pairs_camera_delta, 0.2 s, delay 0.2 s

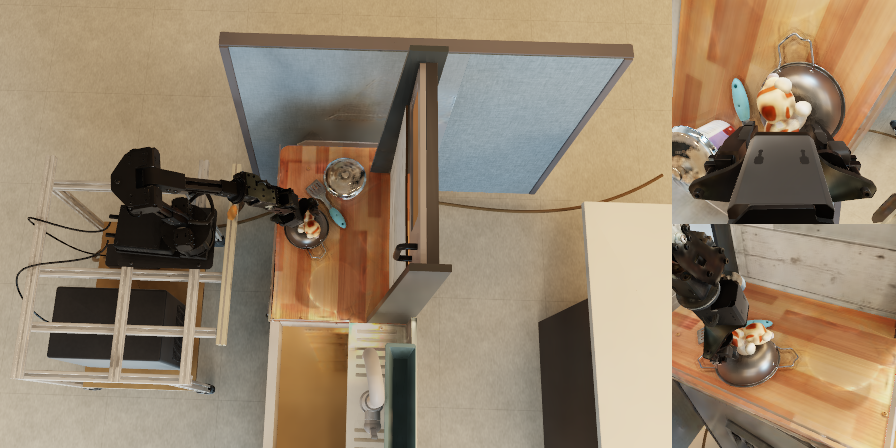R -70 -17 1422, 35 21 91, -89 39 25, 45. Camera 1420, 0 -28 -96

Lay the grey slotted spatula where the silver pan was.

position x=-4 y=-9 z=-46 rotation rx=+4.7 ry=-9.5 rz=-3.3 grip=+2
